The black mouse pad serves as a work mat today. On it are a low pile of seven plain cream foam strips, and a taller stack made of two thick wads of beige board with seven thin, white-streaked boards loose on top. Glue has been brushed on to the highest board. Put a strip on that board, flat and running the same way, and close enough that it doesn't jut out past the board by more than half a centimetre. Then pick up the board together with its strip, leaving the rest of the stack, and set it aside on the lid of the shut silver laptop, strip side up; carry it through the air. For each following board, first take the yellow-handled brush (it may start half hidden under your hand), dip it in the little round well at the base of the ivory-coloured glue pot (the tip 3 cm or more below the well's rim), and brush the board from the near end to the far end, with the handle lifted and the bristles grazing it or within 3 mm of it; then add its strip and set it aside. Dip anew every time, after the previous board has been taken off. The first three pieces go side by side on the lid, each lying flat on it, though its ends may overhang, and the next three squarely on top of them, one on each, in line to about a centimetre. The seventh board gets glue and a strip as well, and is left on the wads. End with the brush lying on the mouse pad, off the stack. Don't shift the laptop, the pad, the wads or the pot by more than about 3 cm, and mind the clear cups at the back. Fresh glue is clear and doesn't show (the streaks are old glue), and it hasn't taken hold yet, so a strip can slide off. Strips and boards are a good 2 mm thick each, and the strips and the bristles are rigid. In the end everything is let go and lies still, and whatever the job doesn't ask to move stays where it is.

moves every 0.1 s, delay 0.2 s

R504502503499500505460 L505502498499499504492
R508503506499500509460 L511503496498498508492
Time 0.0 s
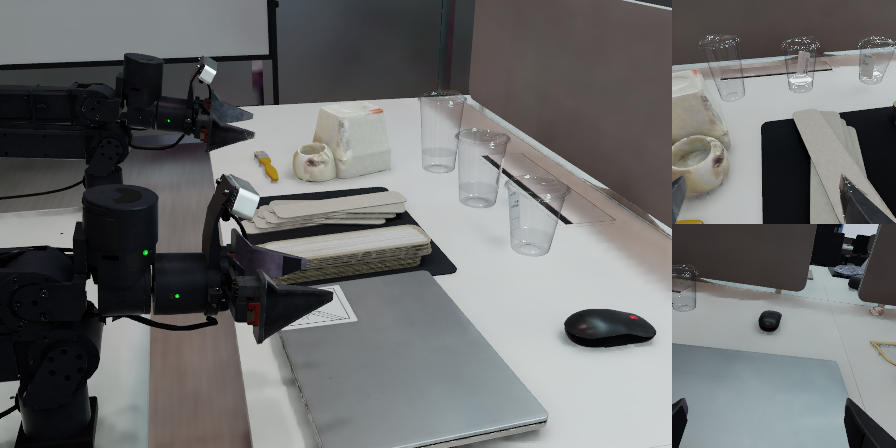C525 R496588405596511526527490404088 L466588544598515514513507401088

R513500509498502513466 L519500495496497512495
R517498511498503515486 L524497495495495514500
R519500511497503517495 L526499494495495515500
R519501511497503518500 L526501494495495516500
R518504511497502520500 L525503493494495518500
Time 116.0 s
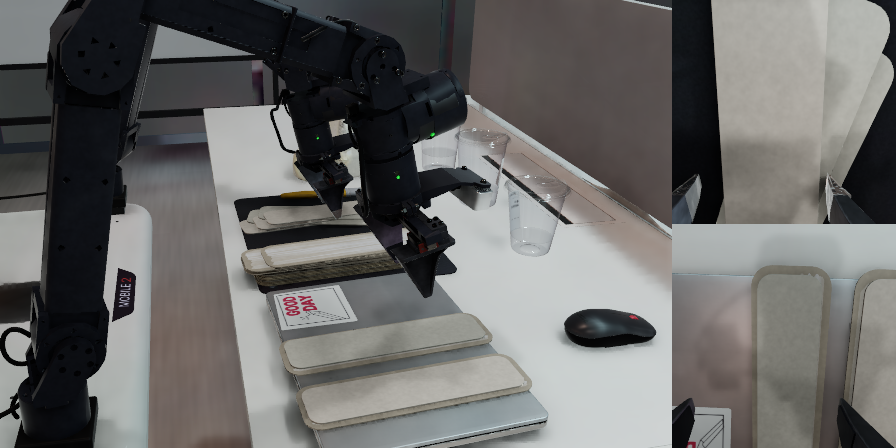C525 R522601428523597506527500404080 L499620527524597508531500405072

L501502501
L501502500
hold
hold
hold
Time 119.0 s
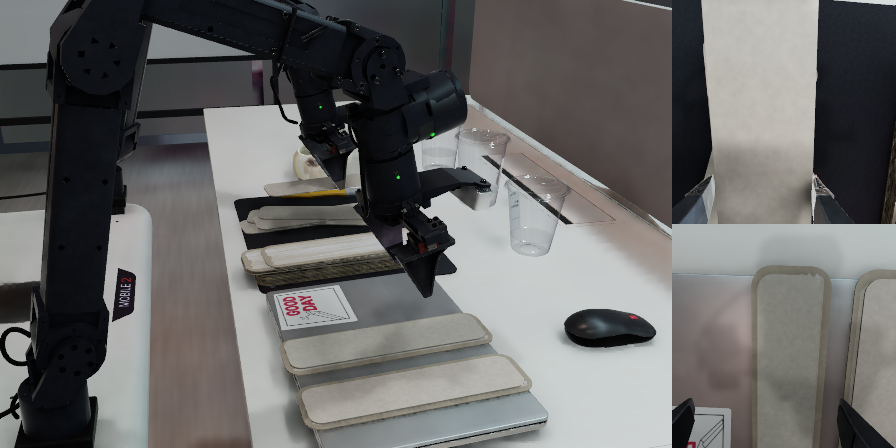C525 R522601428523597506527500404080 L502604517526596508530500405055

L498491487
L499491486
L500491485
L499492487
L499494491
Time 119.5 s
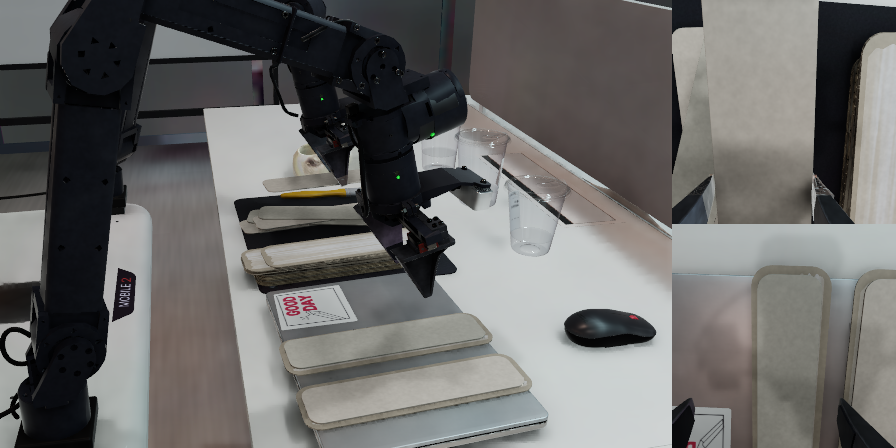C525 R522601428523597506527500404080 L502600508525596507530500405055

L498494492
L498495493
L499495494
L499495494
L499495494
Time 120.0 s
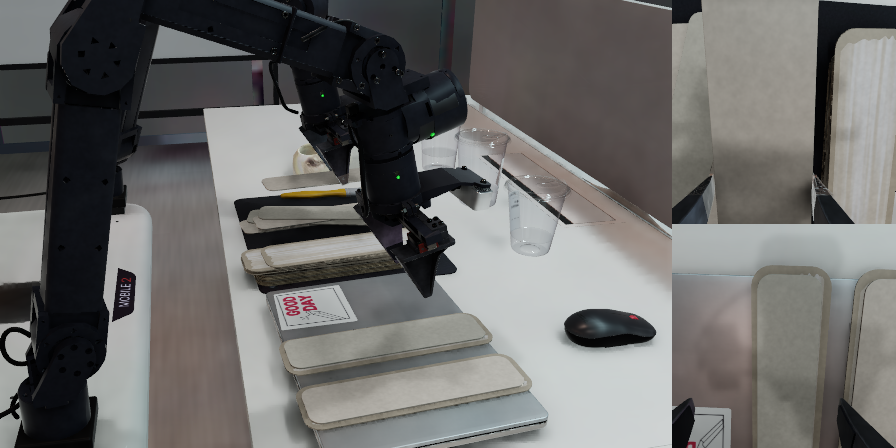C525 R522601428523597506527500404080 L502597504525597508530500405055

L499496496
L499498499
hold
hold
hold
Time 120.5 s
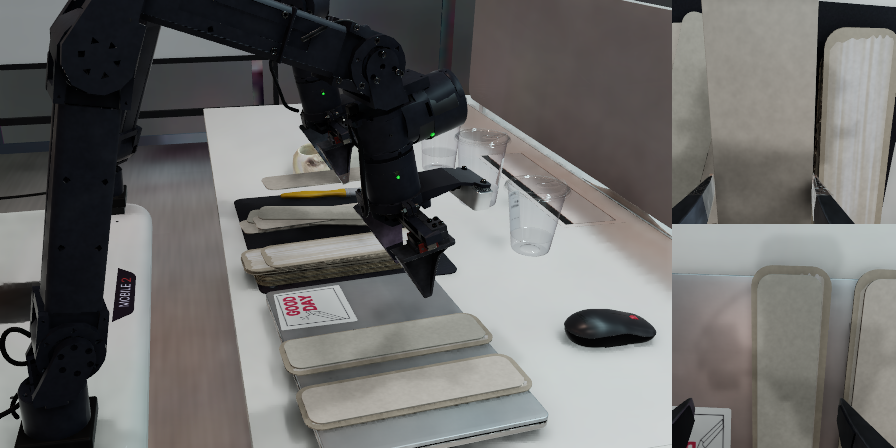C525 R522601428523597506527500404080 L502597503525597508530500405055

hold
hold
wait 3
L501503493
L501507486
L502512477
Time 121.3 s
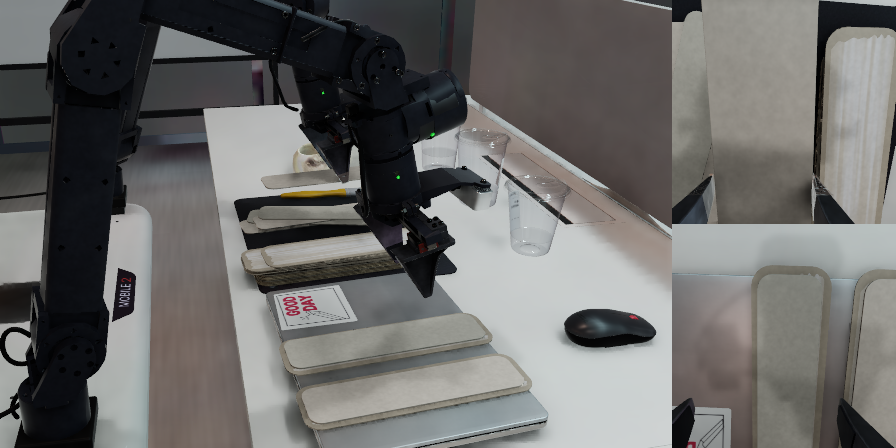C525 R522601428523597506527500404080 L502596502525597508531500405055

L504514471
L505515468
L504516468
L504518473
L504520477
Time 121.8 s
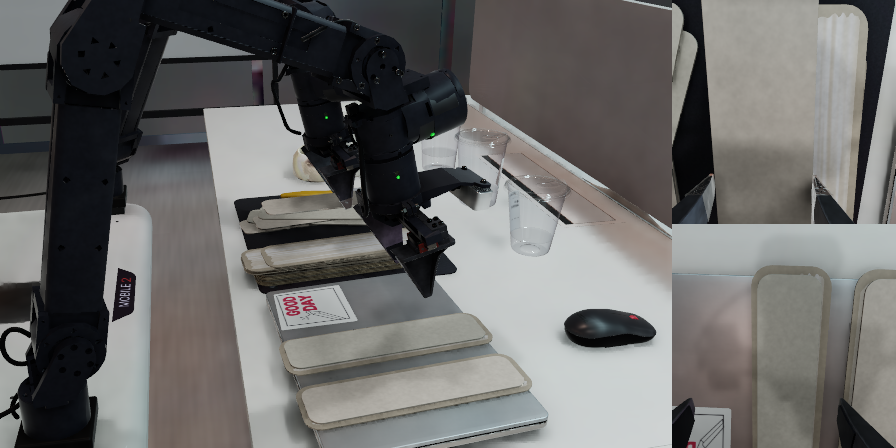C525 R522601428523597506527500404080 L503604489524597509530501404055

L504519485
L504518490
L503515495
L501514498
L501508499
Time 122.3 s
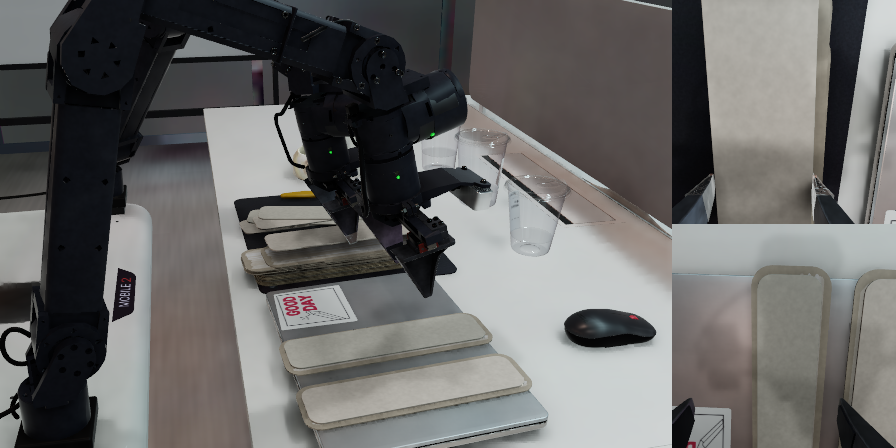C525 R522601428523597506527500404080 L505613482524597509530501405055

L501503499
hold
hold
L501501500500501500514
L501501500499501500513
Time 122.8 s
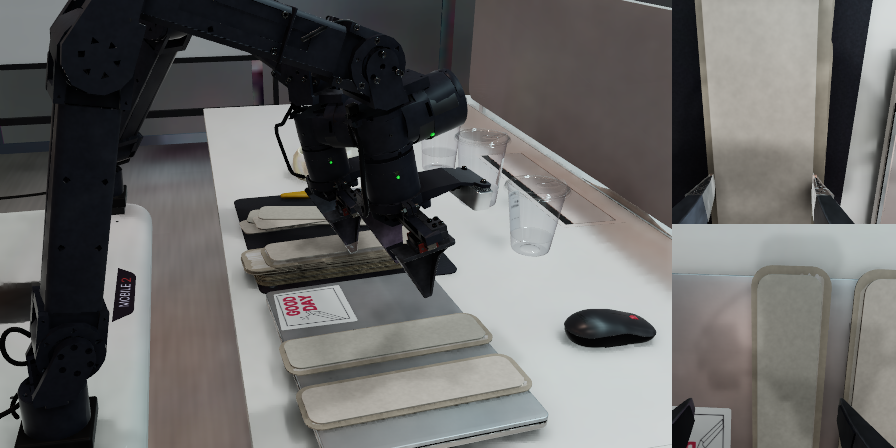C525 R522601428523597506527500404080 L505614481524597508530501405055

L500501500499500500508
hold
hold
hold
L500491500
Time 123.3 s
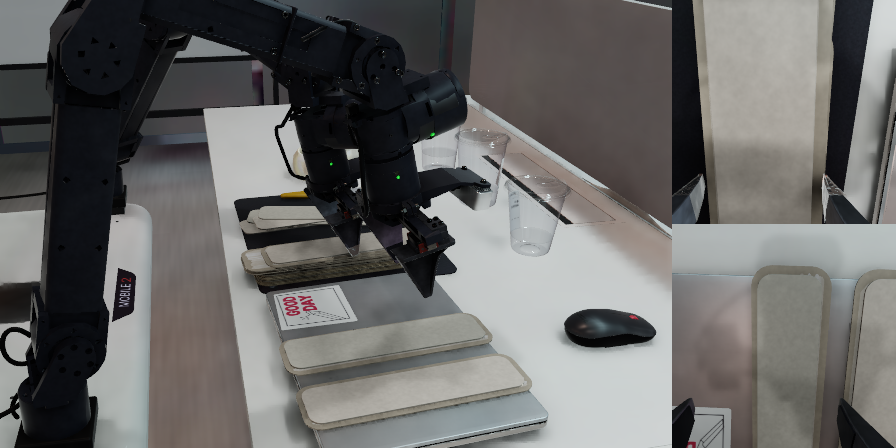C525 R522601428523597506527500404080 L505615481525597508530500405067

L500483501
L496476510501501497468
L493474520502502494468
L491484530503502491481
L491495534503502489500
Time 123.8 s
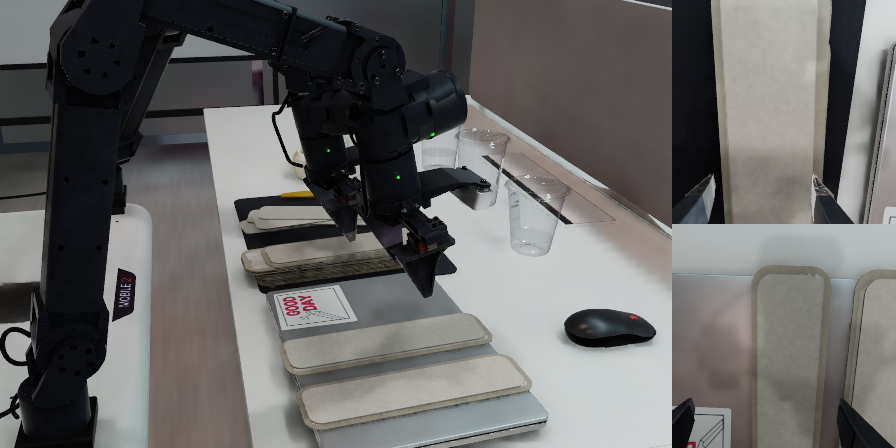C525 R522601428523597506527500404080 L503608484527596508529500404039

R499500508 L492500535503502488500
R498501515 L494499534502503487500
R496503525 L494498533502503486500
R494504530 L494498533502503486500
R494504533 L494498533503503487500
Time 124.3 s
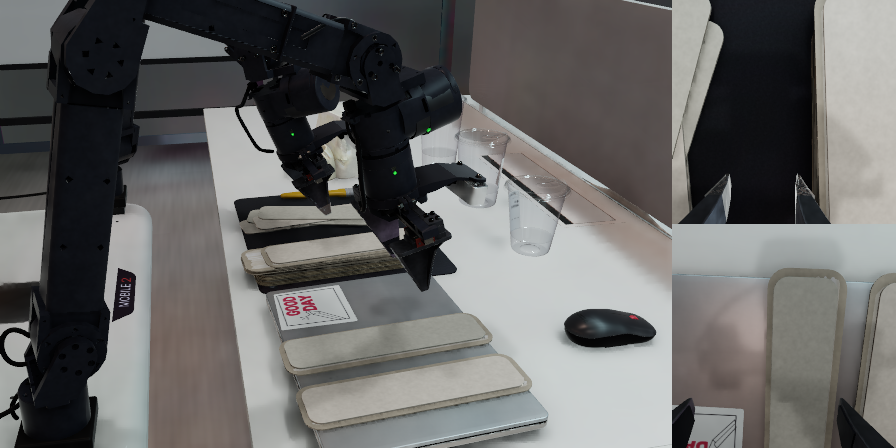C525 R521601433523597507528500404080 L495608501542590511526499403036

R494503533 L494498534503502487500
R494503531 L494499534503502487500
R494504532 L494499534503503487500
R494504531 L494498533503503487500
R494504531499501500500 L493498533503503487500
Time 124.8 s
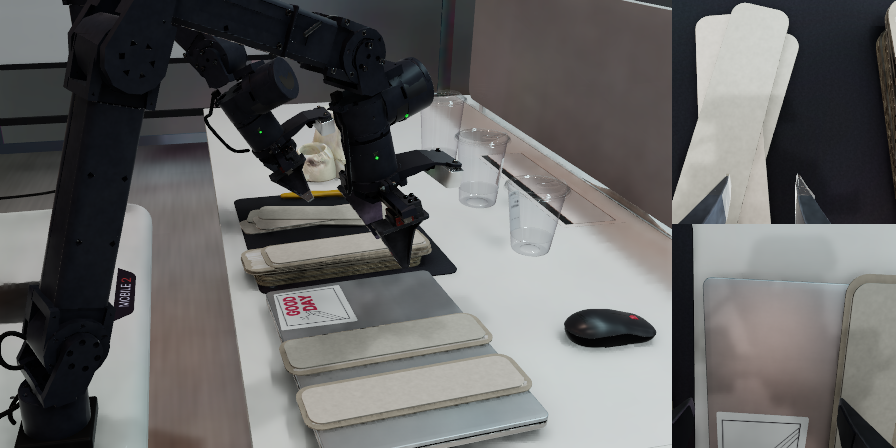C525 R517602450523597507529500404080 L489609518558581513523499403036

R494503531 L493498532502504487500
R494504532 L493498532502504487500
R493504532 L493498531503504487500
R494504529 L494498529503504488500
R496503517499501500500 L498497517502504491500
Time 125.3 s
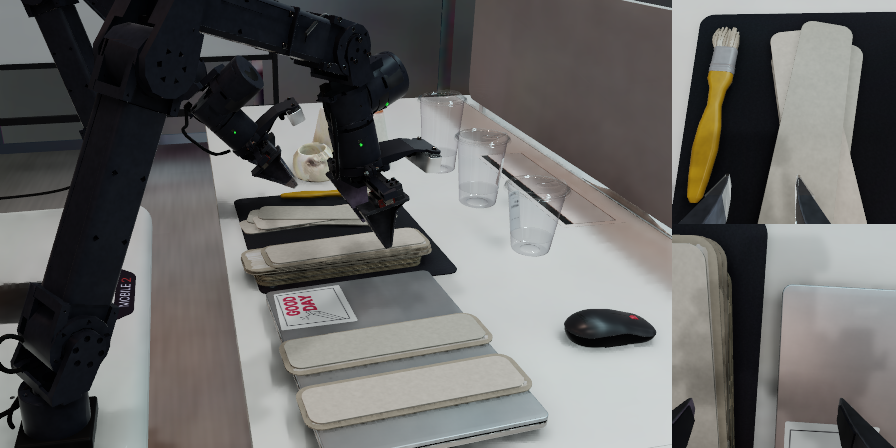C525 R513604467523597508529501404080 L482610535572568515520500402036

R498503513 L499496513501504492500
R498502514 L498497513501503493500
R497503516 L498498513501503494500
R497502513 L499497510501503495500
R499502509 L501497504501502496500
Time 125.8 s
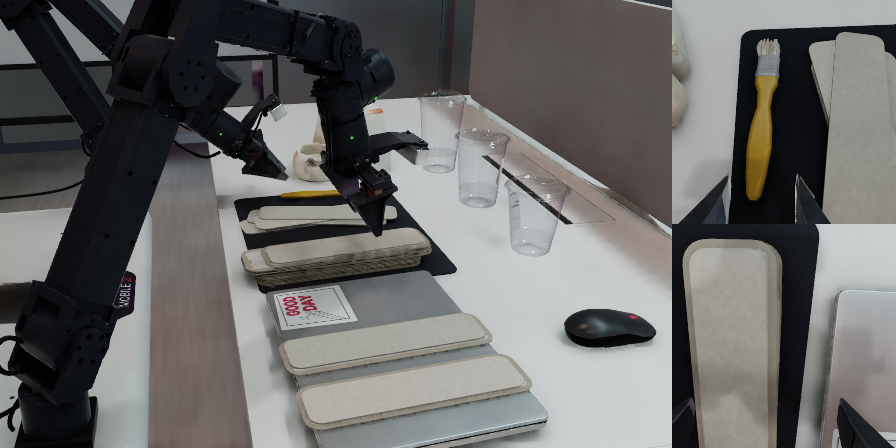C525 R511605477523597508529501404080 L479610544578560514518500402036

R499502506 L502497500501502497500
R499502505 L503497498
R499502505 L503497498
R499502505 L502498499
R499502505 L502498499
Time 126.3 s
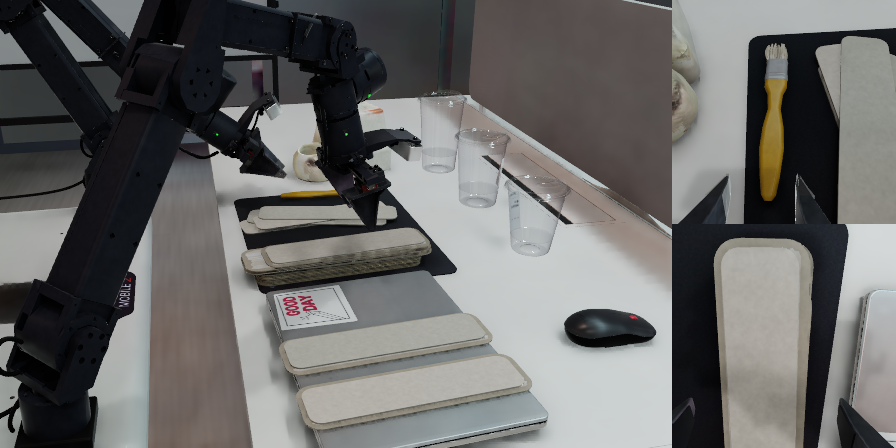C525 R510605482523597508529501404080 L479610546580558514516501401036

R500501503 L502499499
hold
R501501498
R501501497
R501501498
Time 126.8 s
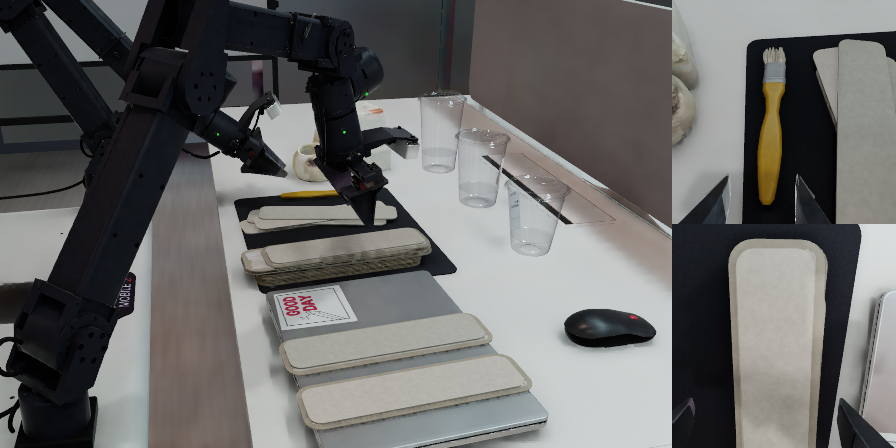C525 R509605484523597508529501404080 L479609545581557513516501401036

R501501498
hold
hold
hold
R497505499 L505505501
